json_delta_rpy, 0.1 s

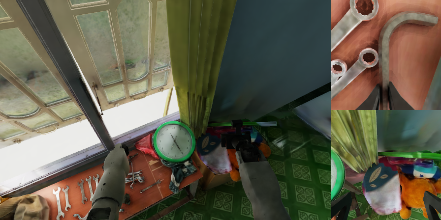R 607 -277 283, 80 -7 -60, 2 -99 14, 89. L 560 337 17, 7 22 -97, 78 59 19, 11. Base. Camera 159 61 1002, 65 0 -76, 0 -100 0

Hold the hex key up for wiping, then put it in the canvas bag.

{"left": {"position": {"x": 0.4, "y": 0.6, "z": 13.8}, "rotation": {"roll": 0.5, "pitch": -1.6, "yaw": -1.1}, "grip": 0.00}}
